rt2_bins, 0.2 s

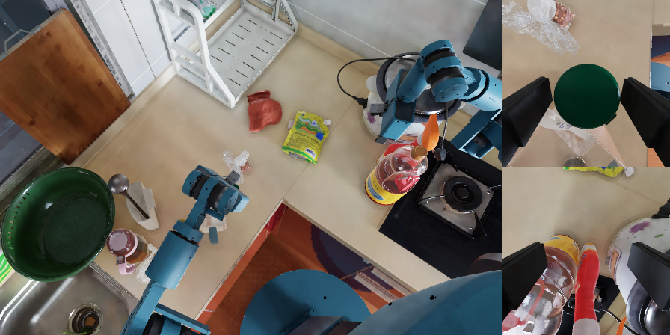R 394 -415 230, 1 -1 -100, 64 -77 1, 72. L 510 0 97, 9 -32 -94, -95 -30 1, 61. Camera 207 139 1074, 32 -22 -92, -56 -83 0

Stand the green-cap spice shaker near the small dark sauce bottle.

0 128 128 128 128 128 128 0 129 128 128 129 127 129 62
